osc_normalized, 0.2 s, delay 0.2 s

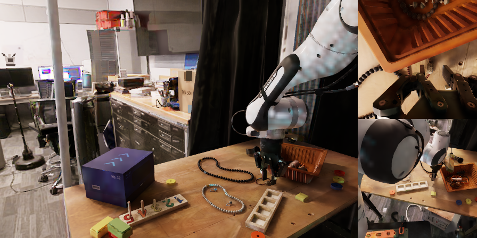R 477 -302 22, -2 1 -100, -97 24 2, 34. Camera 128 478 466, 70 -67 -25, -69 -72 -3

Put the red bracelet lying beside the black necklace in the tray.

[0.002, 0.002, -0.002, 0.000, 0.000, 0.000, 1.00]
